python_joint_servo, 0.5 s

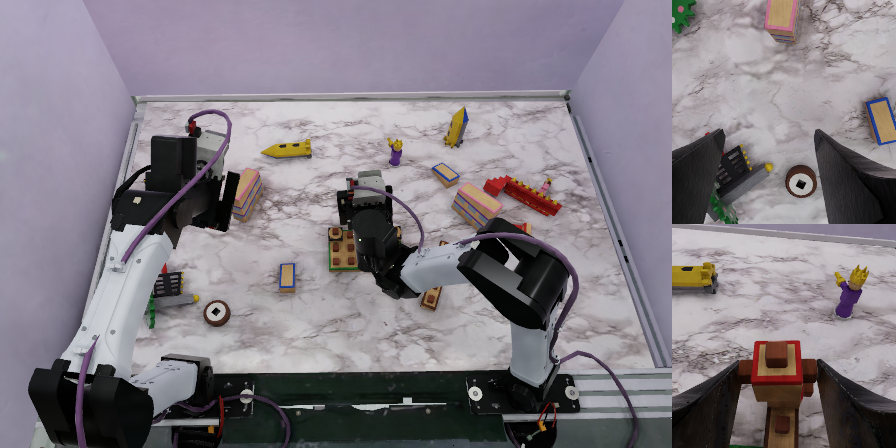R joints 53 111 50 54 48 1, 385 -12 112, 99 7 -9, 7 -99 8, 54. L joints -8 66 65 -48 -1 9, 295 276 201, 66 -7 -75, -23 -97 -11, 65. Camera -166 52 944, 50 -1 -87, -1 -100 0
right.servo_j([0.917, 1.939, 0.865, 0.943, 0.840, 0.025])
right.gripper.move(0.054)
left.servo_j([-0.146, 1.152, 1.140, -0.830, -0.016, 0.160])
left.gripper.move(0.065)

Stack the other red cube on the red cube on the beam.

right.servo_j([0.898, 1.989, 0.871, 1.094, 0.868, 0.005])
right.gripper.move(0.013)
